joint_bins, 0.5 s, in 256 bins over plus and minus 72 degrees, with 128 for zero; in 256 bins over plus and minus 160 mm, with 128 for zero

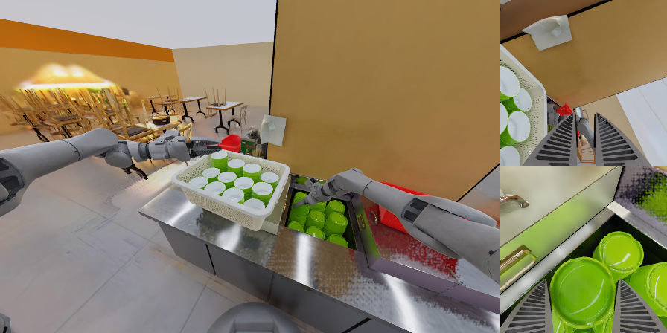R joints -2 -45 -58 -63 51 -47 16, 684 -304 39, 45 20 -87, 39 -92 -1, 106. L joints -28 68 84 -68 -117 60 -58, 592 154 486, 26 -96 -3, -31 -11 94, 28. Base. Camera 53 24 729, 84 0 -54, 0 -100 0

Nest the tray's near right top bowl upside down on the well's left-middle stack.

128 132 126 137 125 134 130 214 128 128 128 128 128 128 128 64 128 128 128
